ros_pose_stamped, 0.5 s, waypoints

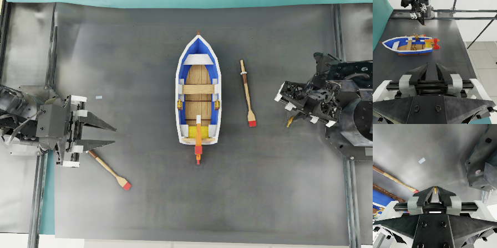R 15 -274 43, -19 10 -98, -46 -89 0, 7. L -63 189 177, -3 -85 -53, -100 3 0, 22. Camera -149 -8 816, 18 3 -98, 2 -100 -3
right_pose: {position: {x: 0.0147, y: -0.2736, z: 0.0434}, orientation: {x: -0.965, y: 0.238, z: 0.103, w: 0.025}}
right_gripper: {position: 0.0074}
left_pose: {position: {x: -0.0628, y: 0.1893, z: 0.1772}, orientation: {x: 0.610, y: -0.628, z: 0.335, w: 0.348}}
left_gripper: {position: 0.0220}

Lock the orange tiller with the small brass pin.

right_pose: {position: {x: 0.0098, y: -0.2639, z: 0.0670}, orientation: {x: -0.971, y: 0.198, z: 0.107, w: 0.077}}
right_gripper: {position: 0.0000}
left_pose: {position: {x: -0.0628, y: 0.1894, z: 0.1771}, orientation: {x: 0.611, y: -0.628, z: 0.335, w: 0.348}}
left_gripper: {position: 0.0225}
